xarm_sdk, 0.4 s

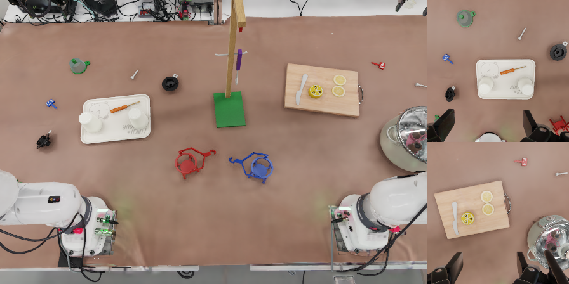R 545 -569 465, -10 -3 -99, -32 -94 6, 69. L 526 511 480, -10 4 -99, 9 -100 -5, 84. Camera -92 24 1045, 36 1 -93, 0 -100 -1
right.set_servo_cartesian([545.0, -568.6, 465.3, 176.3, 4.9, -19.1])
right.set_gripper_position(696)
left.set_servo_cartesian([525.7, 510.8, 479.5, -177.2, 5.4, 5.2])
left.set_gripper_position(849)

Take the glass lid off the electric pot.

right.set_servo_cartesian([498.6, -605.1, 432.2, 176.6, 2.8, -30.6])
right.set_gripper_position(705)
